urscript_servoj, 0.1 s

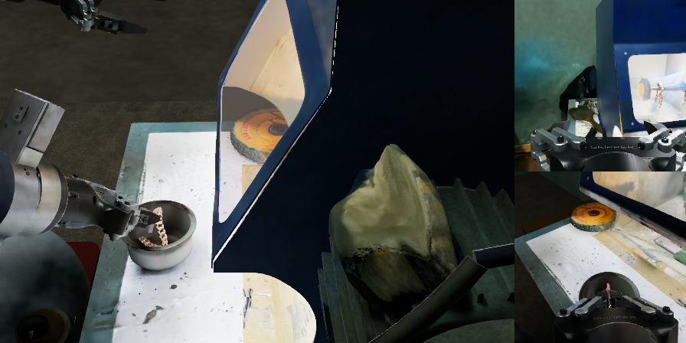R joints -71 44 -12 119 22 -28 -1, 306 -9 60, 46 60 -65, 79 -61 -1, 5. L joints 123 -80 -35 -134 -8 -7 3, 305 212 220, 96 -13 -24, -14 -99 -1, 103. Camera 413 -590 546, 2 81 -59, 100 -3 0
servoj([-1.2342, 0.7723, -0.2087, 2.0788, 0.3850, -0.4818, -0.0160]) # right
rq_move(243) # right
servoj([2.1468, -1.3882, -0.6098, -2.3340, -0.1466, -0.1227, 0.0590]) # left
rq_move(0) # left

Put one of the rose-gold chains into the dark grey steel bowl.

servoj([-1.2146, 0.7852, -0.2234, 2.0683, 0.3829, -0.5166, -0.0107]) # right
rq_move(255) # right
